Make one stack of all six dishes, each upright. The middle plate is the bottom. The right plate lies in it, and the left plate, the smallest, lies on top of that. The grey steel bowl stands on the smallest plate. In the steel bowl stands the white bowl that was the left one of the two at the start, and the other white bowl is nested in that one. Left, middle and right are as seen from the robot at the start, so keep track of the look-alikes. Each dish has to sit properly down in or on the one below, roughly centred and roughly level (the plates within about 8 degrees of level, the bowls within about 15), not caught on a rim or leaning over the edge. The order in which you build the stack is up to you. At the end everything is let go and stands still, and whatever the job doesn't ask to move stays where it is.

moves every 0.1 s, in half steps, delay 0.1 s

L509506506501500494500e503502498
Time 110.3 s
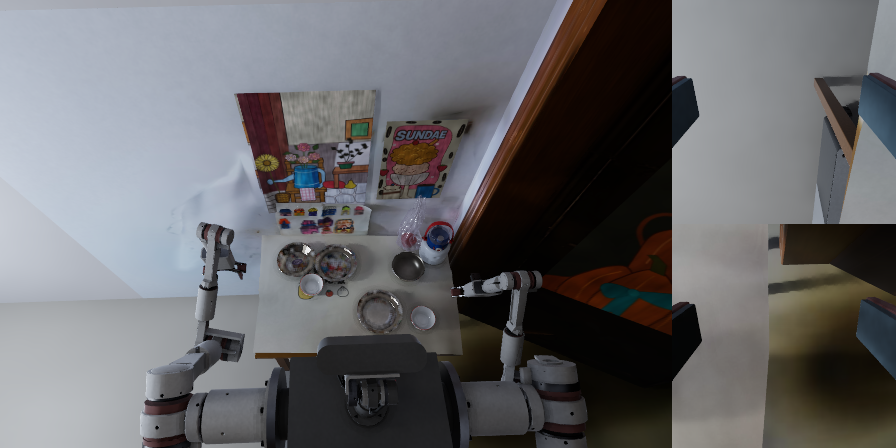C557 R612803378498596528600500504078e631791301 L407798388498600501600502508078e406778325

L532526517502496476500e513508491
L562542531506492456500e527516483
L587548541508488443500e540520476
L598540550510482431500e546522472
L592522555513476429500e546520472
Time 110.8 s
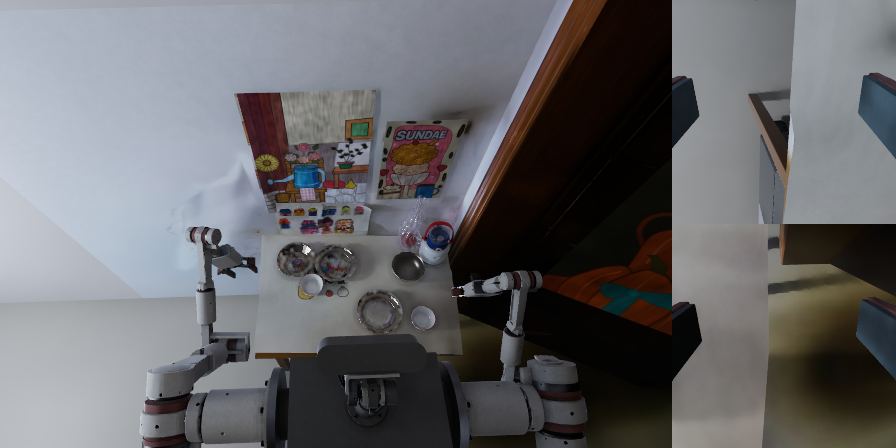C557 R612803378498596528600500504078e631791301 L423805397533594509593466513078e411781322

L573508553512472435500e543518471
L551500542508474447500e535514477
L528498524504484468500e524508485
L508502504499494488500e508502494
hold
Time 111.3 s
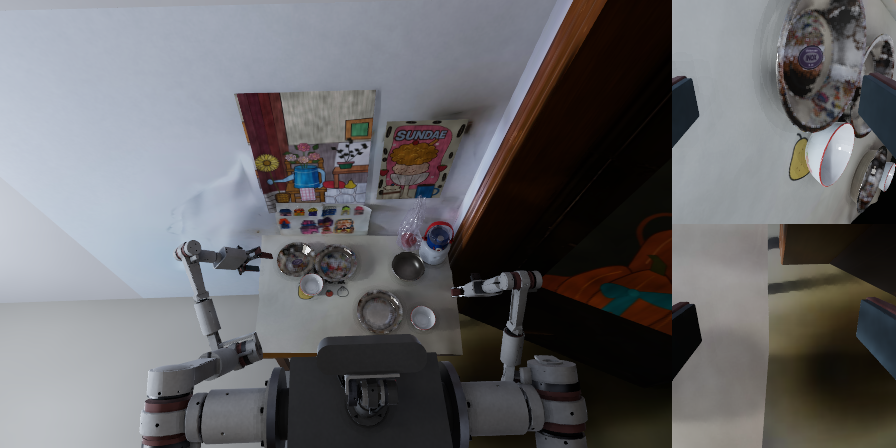C557 R612803378498596528600500504078e630791302 L437806408568569526565427523078e420784316

hold
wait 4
R490504500495498504500e489500505
R464516504488494514500e462502520
R423526506478488528500e429502534
R388526502471478538500e405498546
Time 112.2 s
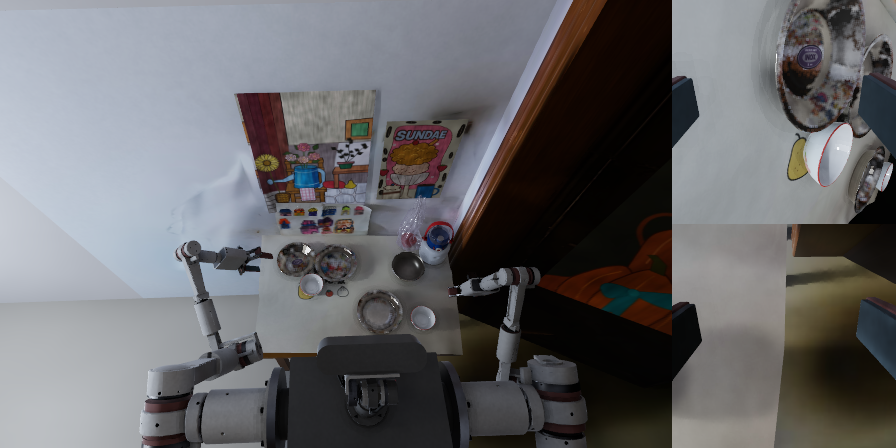C557 R607806378491597521599508508078e625791304 L437807408568569526564427524078e420784316

R357518497467470546500e388490554
R343504491468468548500e384482552
R347488483472466547500e394478545
R375480482481470538500e416478531
R420482489489482525500e447484519
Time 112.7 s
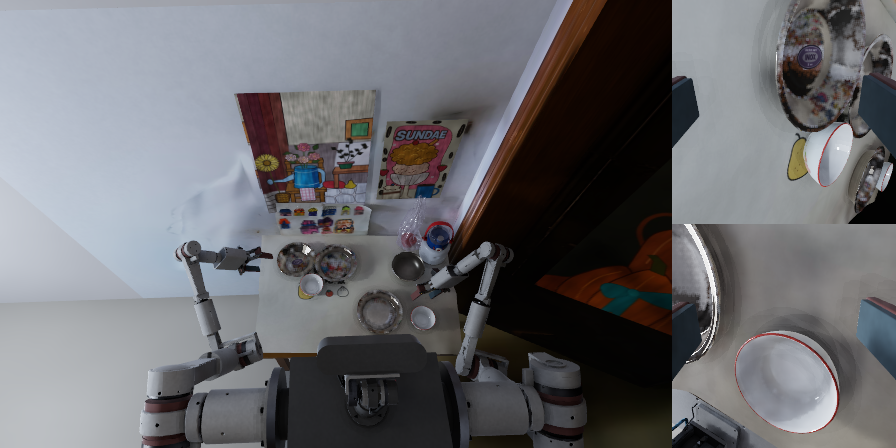C557 R568808375450585483580553528078e599788316 L437807408568569526564427524078e420784316

R470492497496494508500e480494507
R494498499
hold
hold
hold
R493506500500500500460 L507506503502500499460
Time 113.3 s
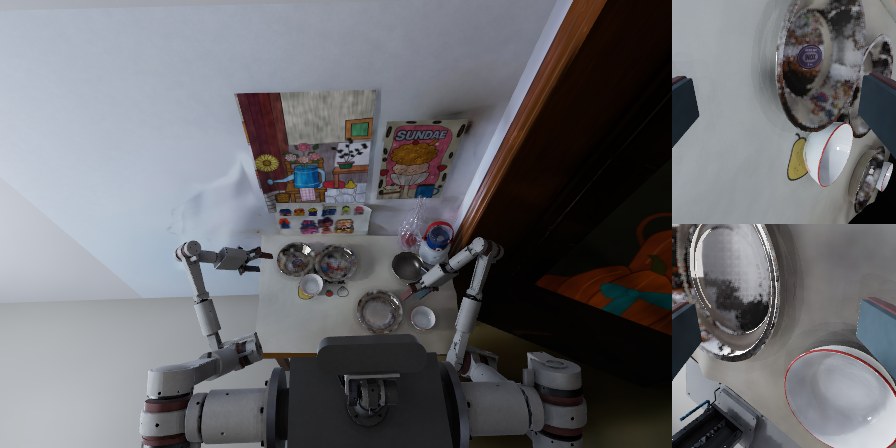C557 R563806374447582480577557529078e593786318 L437807408568569526564427524078e421784316

R488514501500500500460 L515512504502500499460
R484516499501500502460 L518514502500500500460
R486516498500500503477 L517514503500500500473
R486518495498500501492 L518516504500500500489
R485518496 L518516504
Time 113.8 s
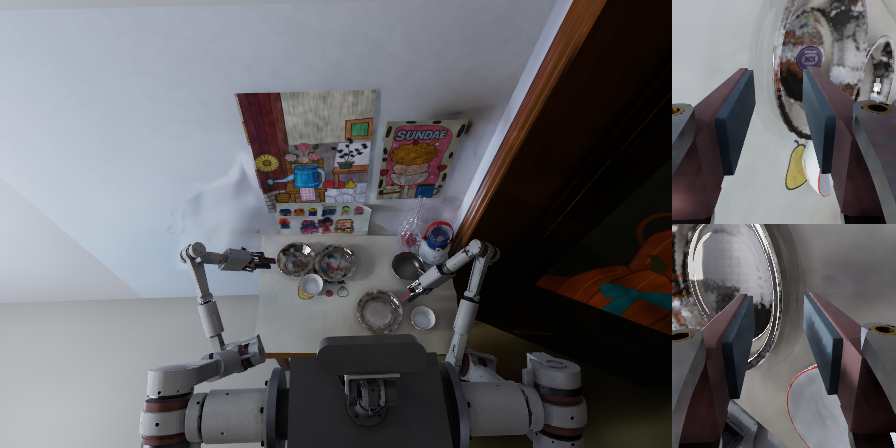C557 R561809374446582481577558529027e592787316 L441809409568568527564427524025e422785315

R486518495 L517514503e493504490
R488518497 L515516504e490506490
R488518494 L514518502
R488518494e508506487 L514516505
R489516495500498500494e509506489 L514514505
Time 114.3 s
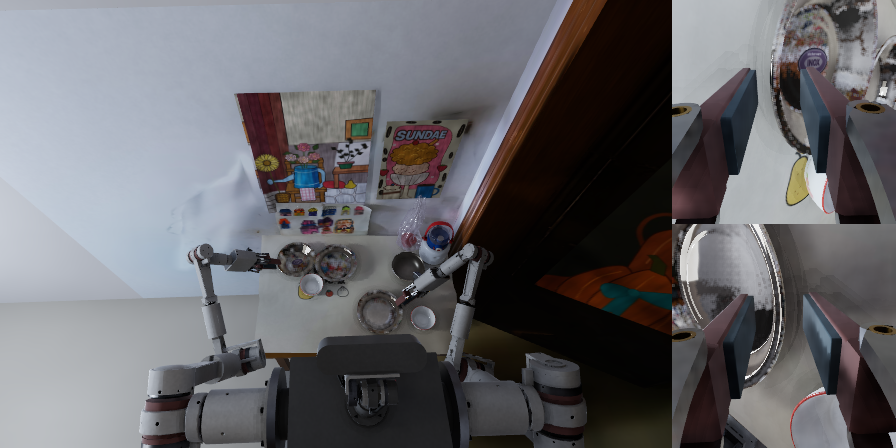C557 R557814373446582480576558528026e591788313 L445813410568568527564427524023e423786313

R491516494500498500494 L512512503
R493512497500500500490 L510510503500500500491e489502495
R495508496500500500493 L507508503500500500491e485504493
R497504500500500500481 L502506499500502500479
R499502498500500500484 L500502500500500500485
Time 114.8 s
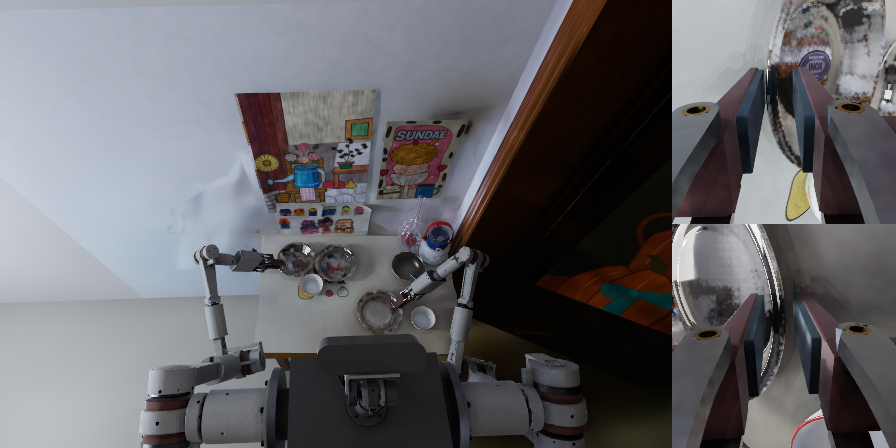C557 R555817372446582480576558529007e592789311 L448816411569568527563426524007e422787312

R500500500500500500493 L500500500500500500494
R500500500500500500493 L502500499500500500494
R500500500500500500493 L500500500500500500494
R500490500 L500488500
R500480500 L497476500
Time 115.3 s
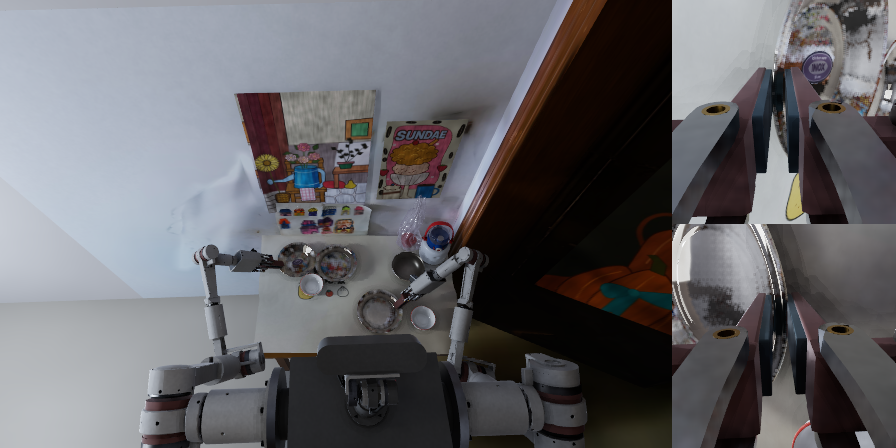C557 R555817372446582480576558529007e591789311 L448816411569568526563426524007e422786312

R500462500 L491452501
R498446501 L487436502
R500442503e506490528 L479432505
R500442503e505488531 L472430506
R502456503 L471442504
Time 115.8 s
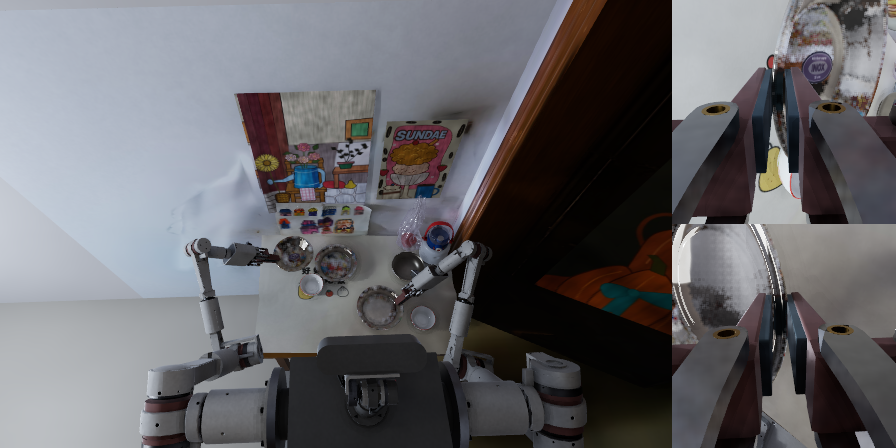C557 R555804372446582480577558528007e591786316 L444800411569568526563426524007e420784317

R500464503 L475454503
R500480503 L485476503
R500496503 L495494504
hold
hold
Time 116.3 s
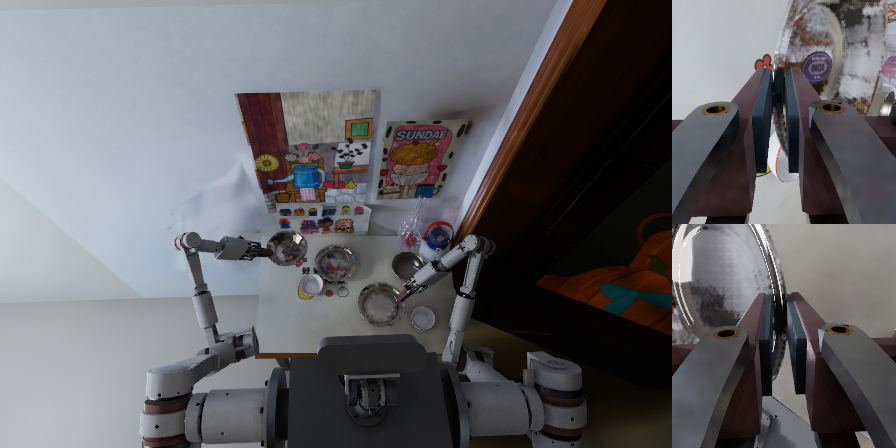C557 R555800372446582480577557529007e589785320 L441794412569568526564426523007e417781321

hold
R488502511499506498493e491498501
R460508544498520497493e469490505
R424514580498536494493e444482508
R396514602498546494493e425472510
R384512609498550494493e417466508
R383508604501550494493e417462505
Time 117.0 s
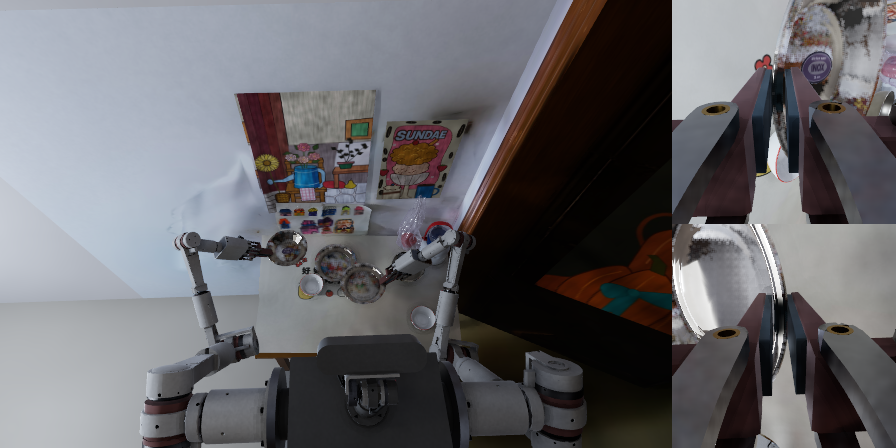C557 R538803391446584496584554502007e578780321 L441794412569568526564426523007e417781321

R390500590504542495494e422462502
R415496567502532496494e440468502
R447494536502518499494e464480501
R478494514e484492499
R494500502
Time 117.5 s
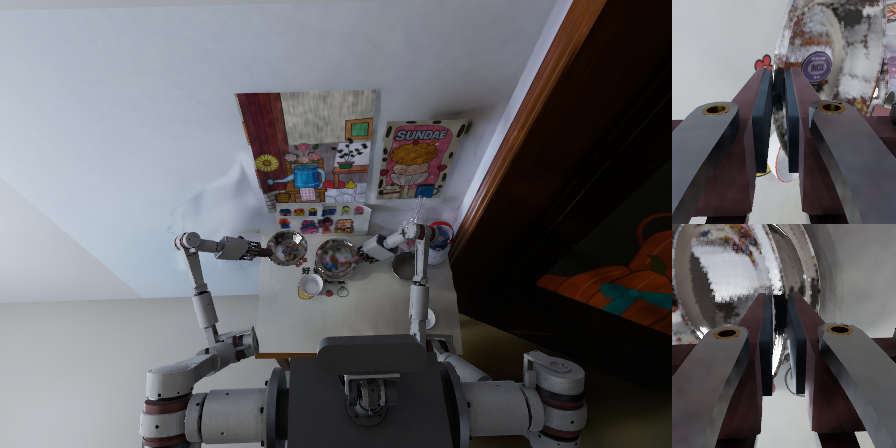C557 R517803409450586513583551477007e563773321 L441794412569568526564426523007e417781321

hold
hold
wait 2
R497506500
R494514499
R493518497501500502494e532520499
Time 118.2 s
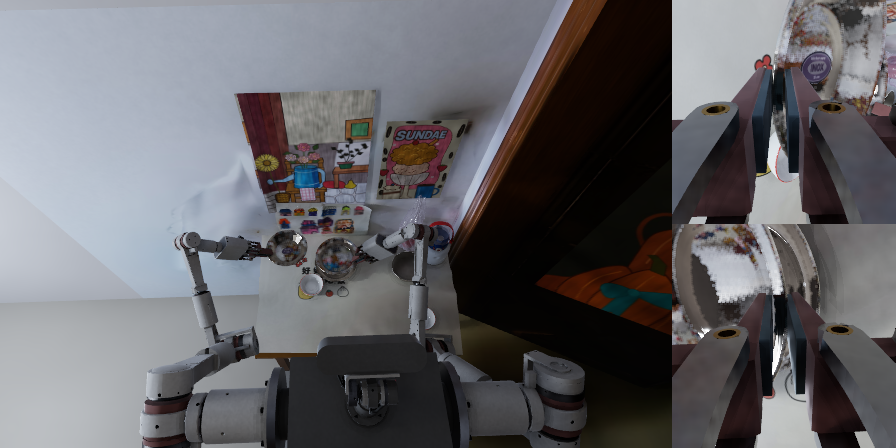C557 R517804410451586514583551477007e563773321 L441794412569568526564426523007e417781321

R493518497e543526501
R506524501
R500522500503500500494
R499520498e536518501
R500518497e546518509
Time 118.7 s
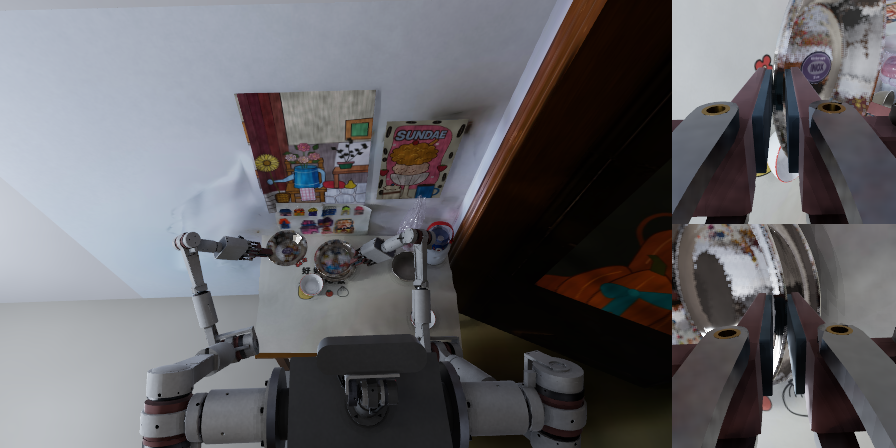C557 R514809409449585515582553477007e569777320 L441794412569568526564426523007e417781321

R508518501
R503512500
R500502500497500500514e527506513
R500496500497500500512e535506517
R508496504502500499515
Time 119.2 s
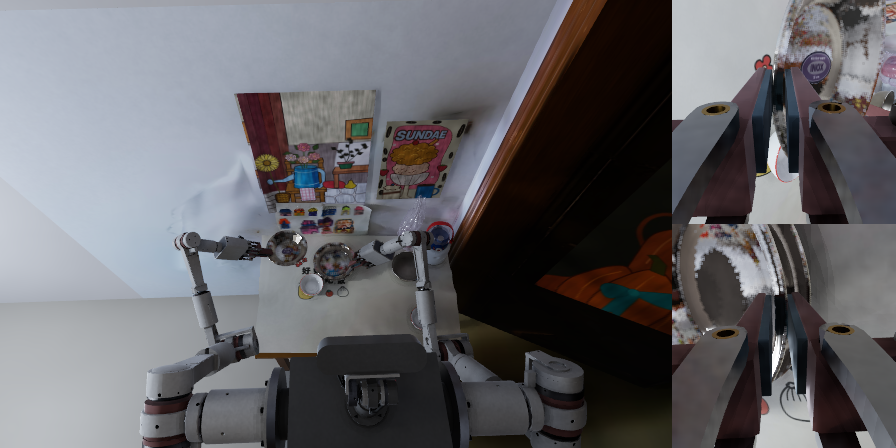C557 R515811410450585514582552477016e577780322 L441794412569568526564426523007e417781321

R503496500502500499508
R506486498500500500505
R512476496e530502518
R524462495e541502522
R538450495
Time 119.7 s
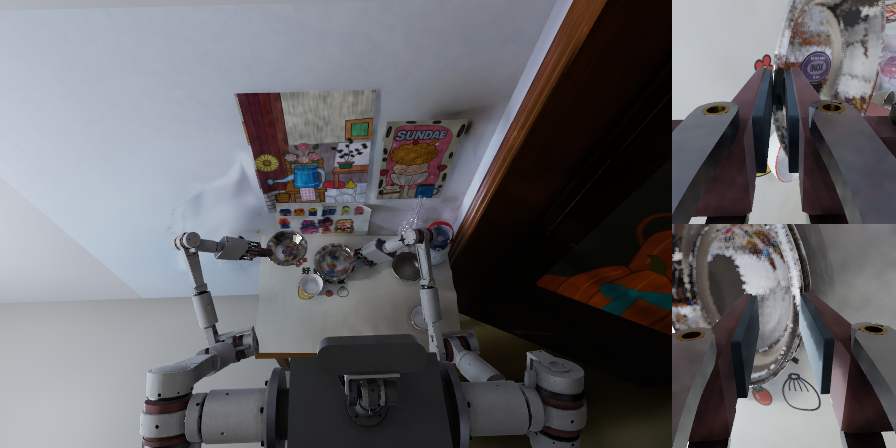C557 R517807409449585514582553477023e581780324 L441794412569568526564426523007e417781321

R532448497
R526456496
R513478498
R504496502e512500506
Re512500506
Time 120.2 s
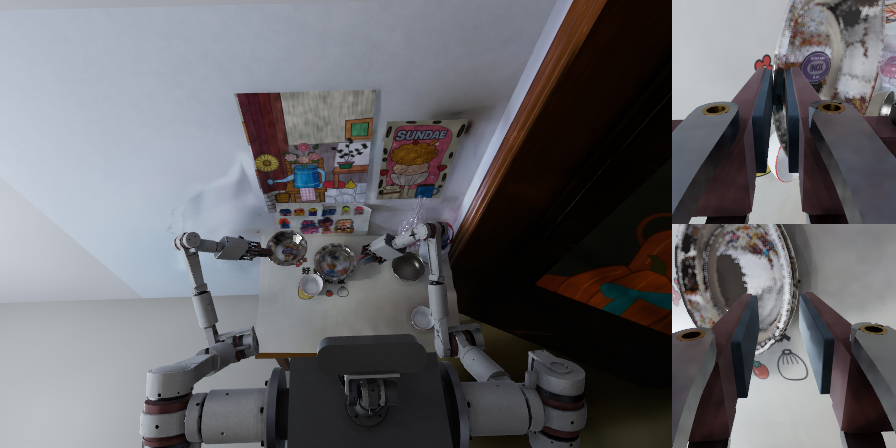C557 R523798407449585514582553477023e585779328 L441794412569568526564426523007e417781321

hold
hold
hold
R513502498498504497500e506500501
R554506493493516490500e525504504
R605510488487530482500e549508506
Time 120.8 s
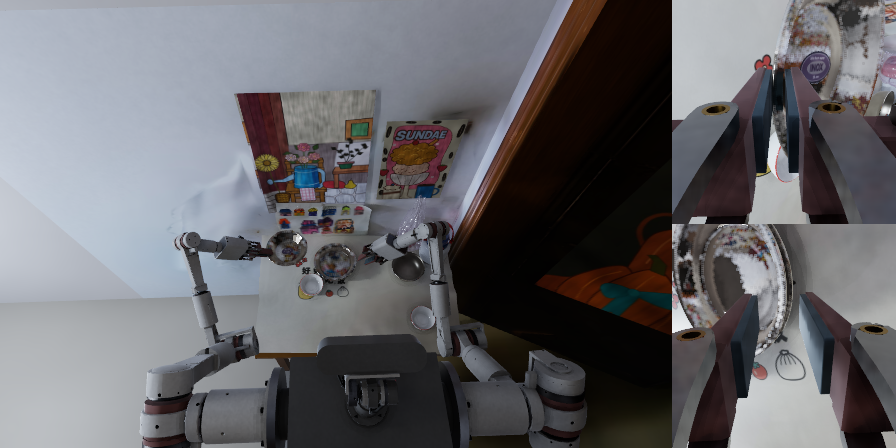C557 R528798407452587515582550472023e590780329 L441794412569568526564426523007e417781321

R639512481482540476500e565508507
R660510473482550471500e575508508
R659504467484552472500e577506504
R646498463488548474500e574504503
R613496468490540480500e557502501
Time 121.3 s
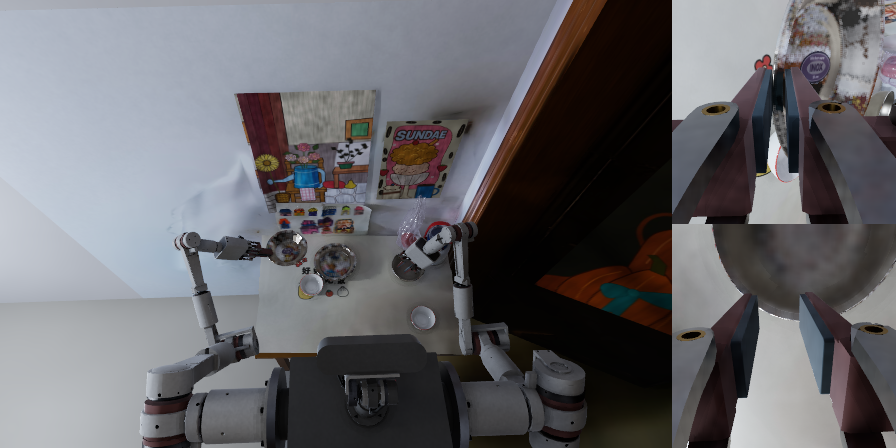C557 R567799399482597515568523431023e605781330 L441794412569568526564426523007e417781321

R569496480496524488500e534500500
R527498493499508496500e514500499
R504500499
hold
hold
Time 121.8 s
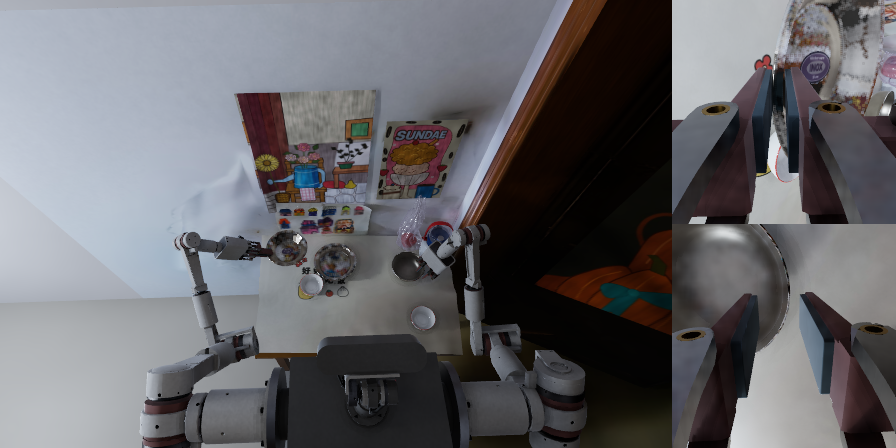C557 R576799396489598514562518423023e611782330 L441794412569568526564426523007e419781322

hold
L526508501498504501494e512500503
L589522507495512504494e544496510
L657528509495520506494e576492516
L697522506497526510494e595486518
L685512499503524510494e591482516
L625502498503518508494e561486510
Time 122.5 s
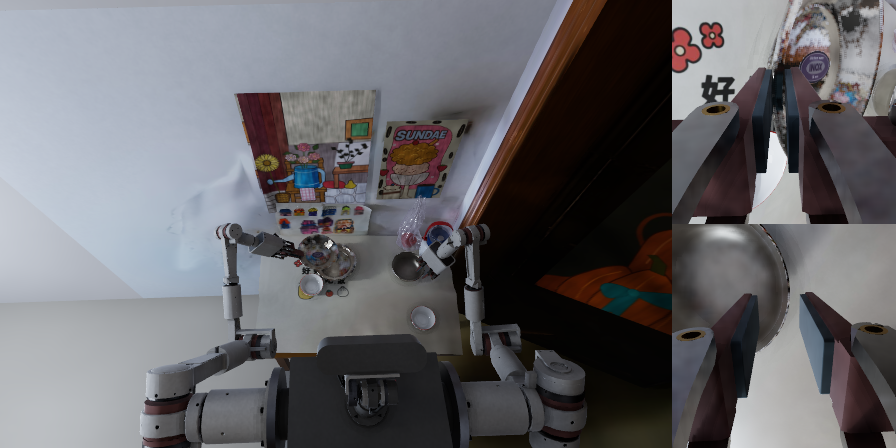C557 R576799396489598514562518423023e611782330 L478800413566573513572432513007e432779325

L550498498501508502494e524492505
L507498500
hold
hold
hold
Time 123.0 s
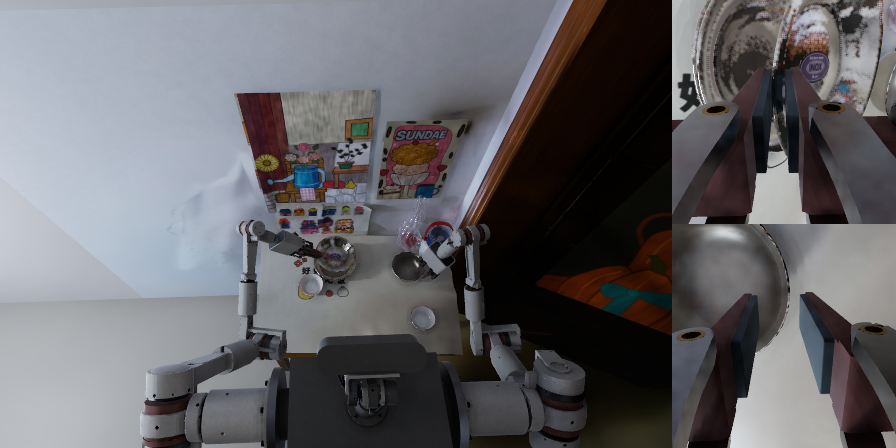C557 R576799396489598514562518423023e611782330 L484800413566574511573433511007e438778325

R502510499500500500505 L499508498
R504520499500500500505 L497516500
R505526496 L497520500e458510496
R503526498 L497520500499500498494e446512494
R502526499 L493522497
R501526502 L494520499
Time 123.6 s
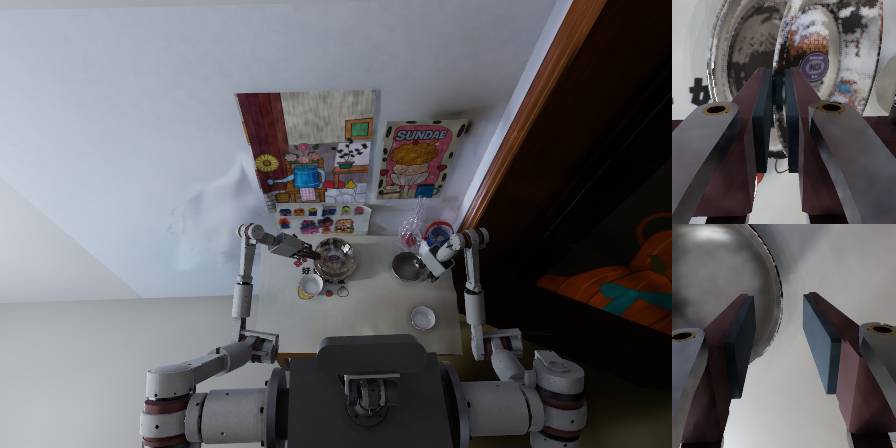C557 R577805396488598514561518423026e612784326 L483804413567573512573432511007e431780324

R500526503 L499520498e472506496
R498526501 L500520500499500498494e465506496
R498522501499502498494 L498522497
R498520501499502498494 L499520498
R498514501500500500490 L500514500
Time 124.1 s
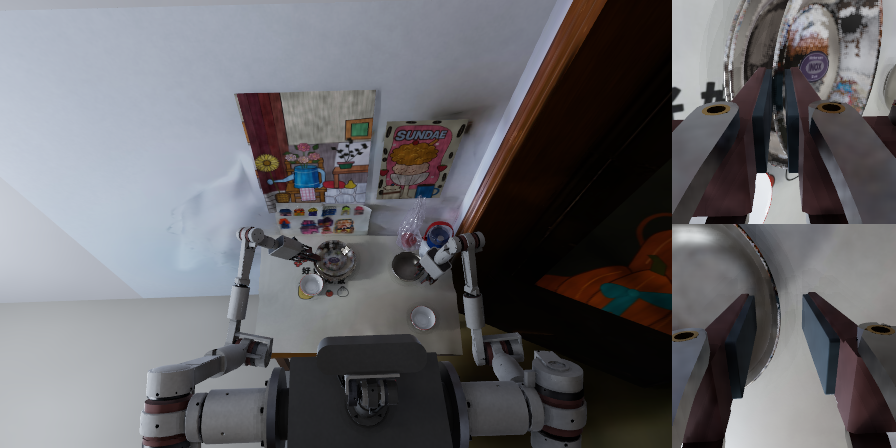C557 R577811397489598514561517423022e613785324 L483809413568573511572431511007e426781323

R500510500500500500493 L500510500e476500500
R500504500500500500481 L502502499500500500514e474500502
R499502498500500500484 L499498498498502501510
R500500500500500500494 L503494500500502500513
R500500500500500500495 L504492502500500500506
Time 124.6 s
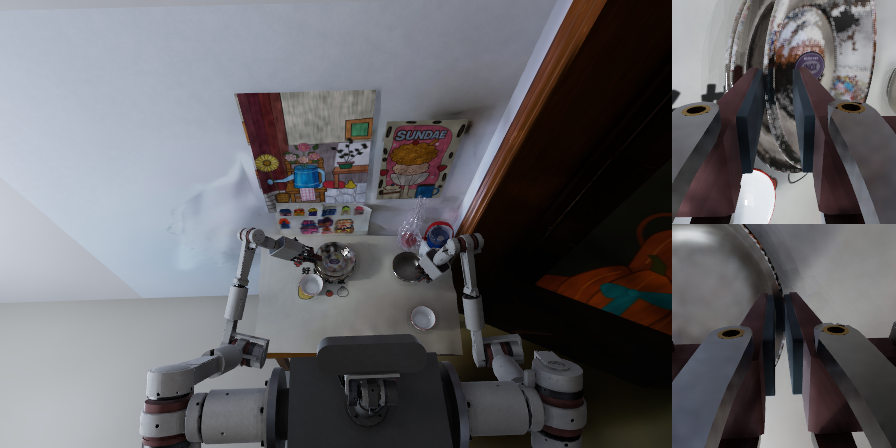C557 R576812397489598514561518423005e613786323 L484810413568573511572431511016e423781323

R500500500500500500495 L497492500500500500505
R500500500500498500495 L493492500e480498502
R499486498 L487488499e475498503
R499472498 L480484497
R493448493 L470468497
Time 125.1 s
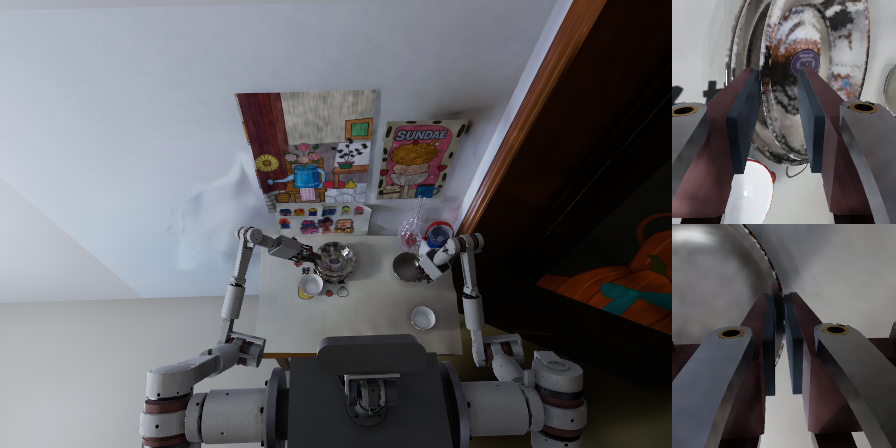C557 R577810396490599513561516423005e612785324 L482807413568573511572431510021e420781324

R486428488 L461458494
R479432485 L462460498500498500506
R479444481 L469468498500498500506
R487468489 L482482498
R496492501 L496496501
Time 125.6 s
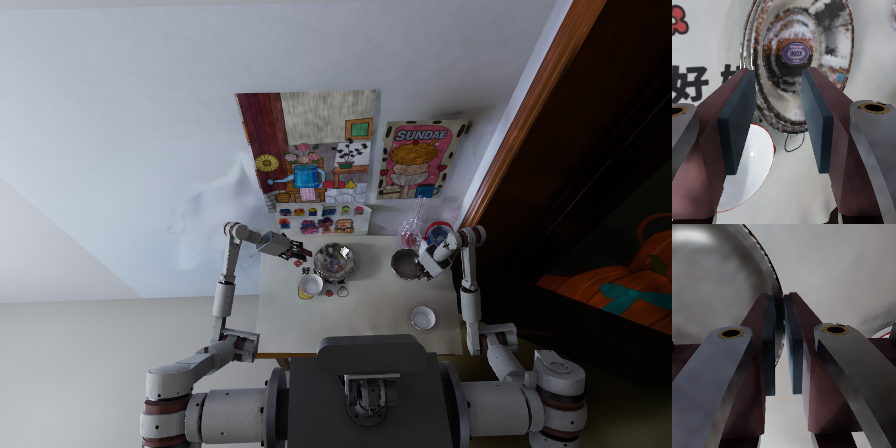C557 R573796391490599513562517423005e609782330 L474798412568573511572431511025e416779326

hold
hold
L501508487500508510500e502496506
L497524455502528533500e508488519
L487530431505546555500e516482528
L472520427505552565500e520478535
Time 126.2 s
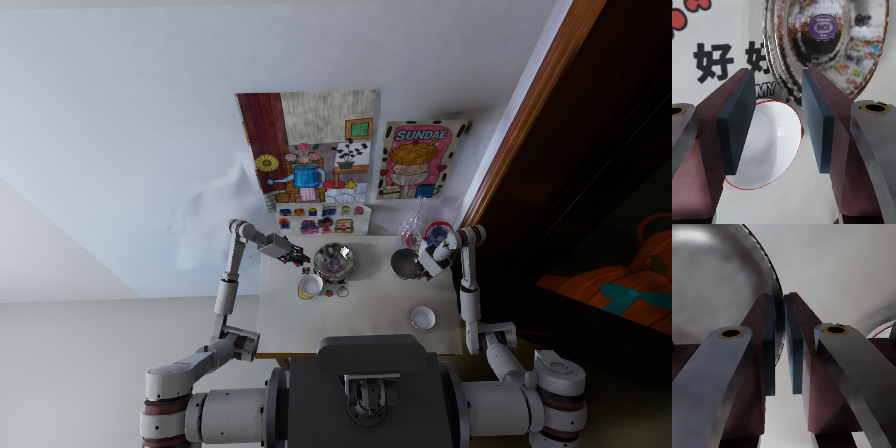C557 R573796391490599513562517423005e608781331 L472802405555584503584445500025e417778328

L462502441505544561500e521478532
L474492467504526539500e514486519
L492496489502510513500e505494506
hold
hold
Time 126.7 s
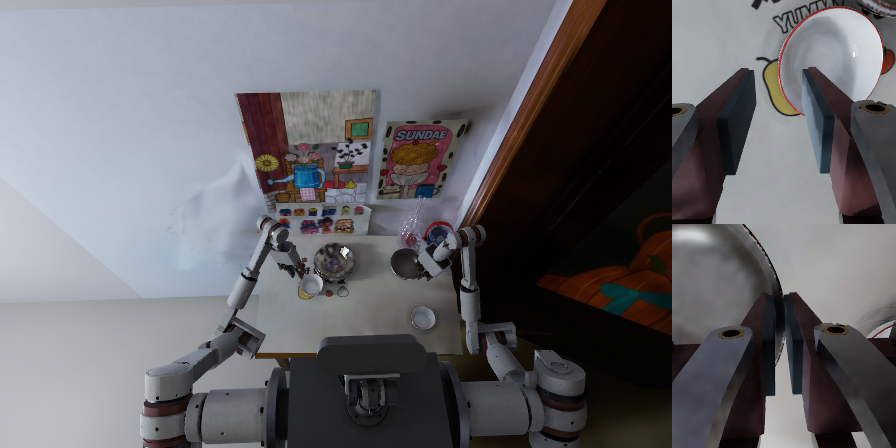C557 R573796391490599513562517423005e607781332 L466803394520598495594479474025e420774333

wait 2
R487500507e492498503
R449502525500490503495e470488517
R398502544499480506495e445476533
R357500554499474506495e423462544
R333500552500468503495e410452546
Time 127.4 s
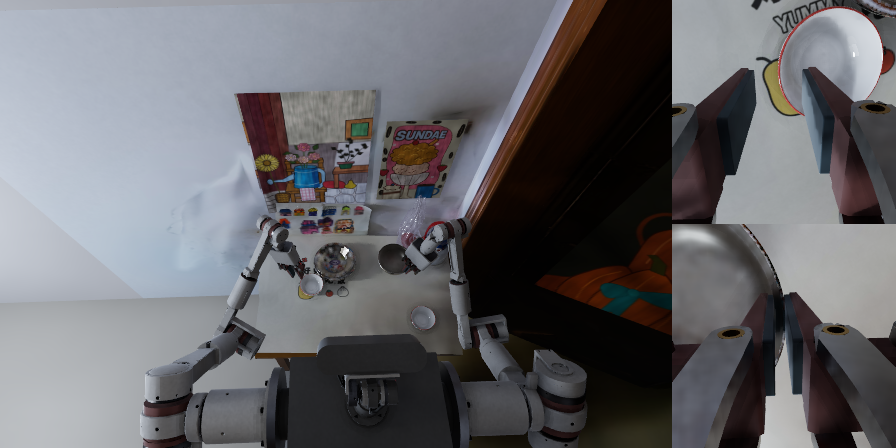C557 R554797400485598511569518430005e598776336 L466803394520598495594479474025e420774333

R324500543501466502495e406444544
R330498532502466499495e408442537
R354500520502470496495e418444527
R388500509502478496495e437456519
R432498502503486498495e463472510
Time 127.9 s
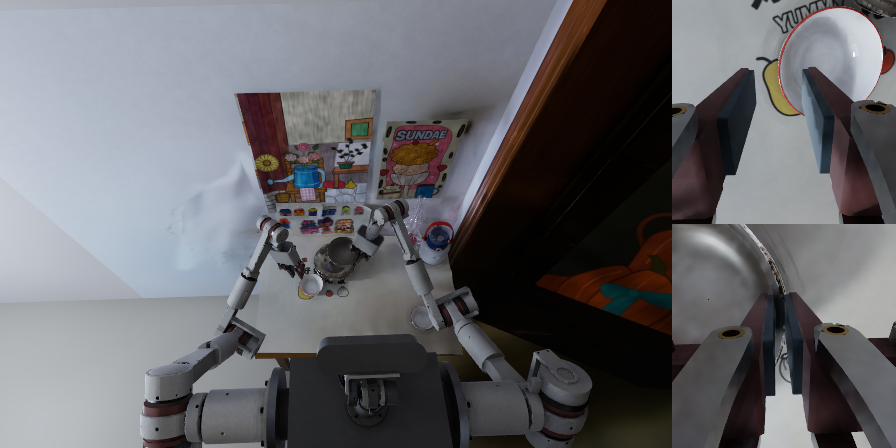C557 R514798408484598508586518452005e578764345 L466803394520598495594479474025e420774333

R476498500e487490502
hold
hold
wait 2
R501508502 L502508499
R504518505 L503516498
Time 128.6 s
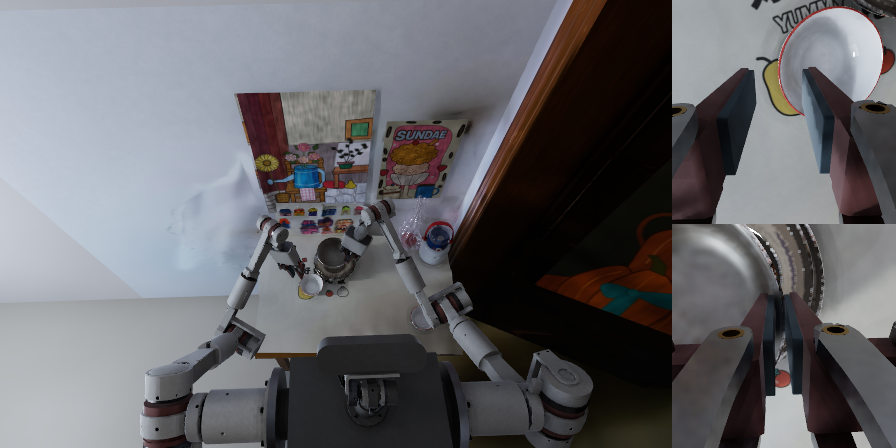C557 R510797408484598509588518455005e574762345 L466803394520598495594479474025e420774333

R502522503 L505520496
R501522502497502500496 L505522496
R501522502e515504504 L503522498
R500522500e518506504 L503522498
R503522500 L503522498
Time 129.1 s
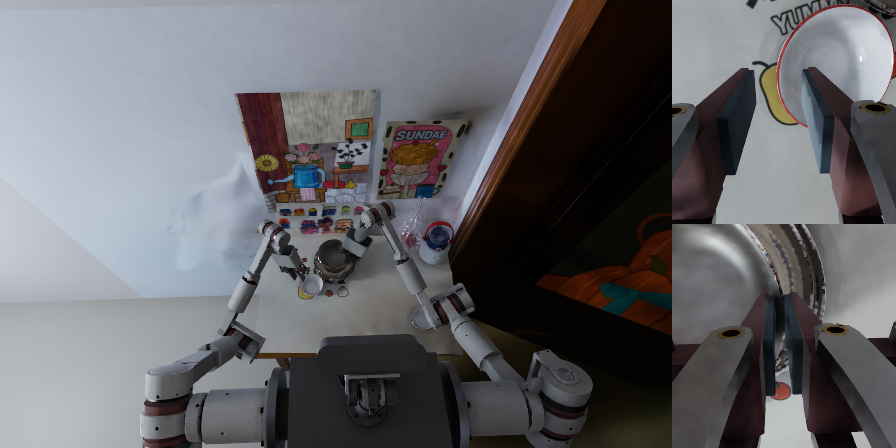C557 R511804409484598508587518454005e576763345 L467809393521598495594479474025e420776331

R502522499 L503522498
R502520499 L503520498500500500495
R502518499 L503516498500500500495
R500514500 L503514498498500501490
R500510500e515502507 L502510499498500501493
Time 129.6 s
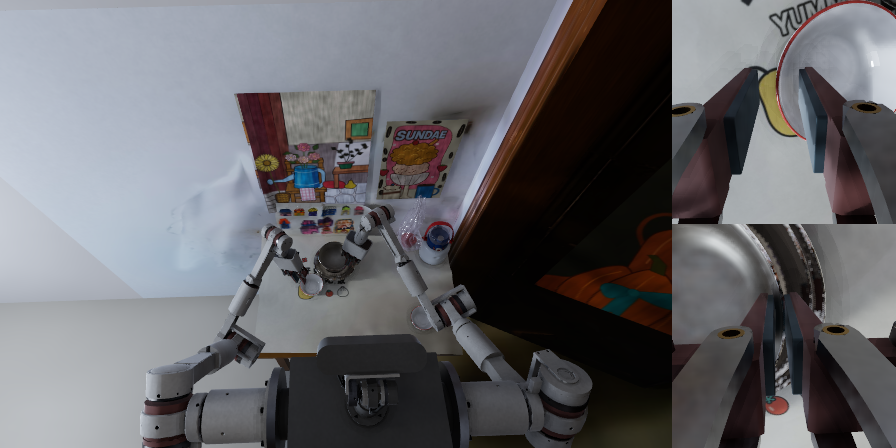C557 R511808409484598508587518454005e578765344 L468813393521598495594479474020e420778329

R500504500500500500514e516498508 L503504500500500500481
R504502502502500499510 L500502500500500500484
R500500500500500500513 L500500500500500500494
R500500500500500500506
R500496500
